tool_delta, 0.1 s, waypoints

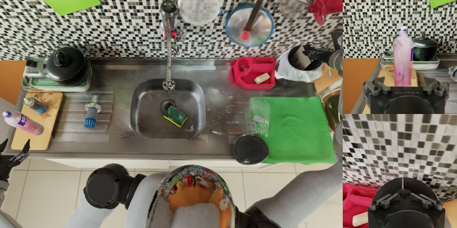R 629 839 632, -13 69 71, 99 1 17, 1. L -659 895 220, 1 26 97, 100 0 -1, 93. Camera 1139, 0 94 35, 100 0 0

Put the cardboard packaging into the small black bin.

R468503531499496500499 L500500501500500500501
